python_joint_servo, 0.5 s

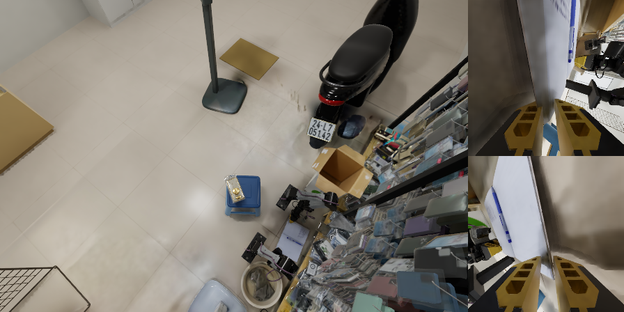R joints -1 129 17 27 -39 13, 164 -129 -119, 7 62 -78, -18 -76 -63, 17. L joints 16 149 26 7 59 22, 129 120 -118, 3 -89 -46, 15 -45 88, 14. Camera -58 -395 1801, -25 34 -91, 80 60 0
right.servo_j([-0.016, 2.256, 0.290, 0.467, -0.674, 0.218])
right.gripper.move(0.017)
left.servo_j([0.287, 2.598, 0.452, 0.124, 1.030, 0.384])
left.gripper.move(0.014)

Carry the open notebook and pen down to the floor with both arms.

right.servo_j([-0.010, 2.242, 0.264, 0.448, -0.664, 0.269])
right.gripper.move(0.032)
left.servo_j([0.278, 2.562, 0.432, 0.162, 0.991, 0.360])
left.gripper.move(0.028)
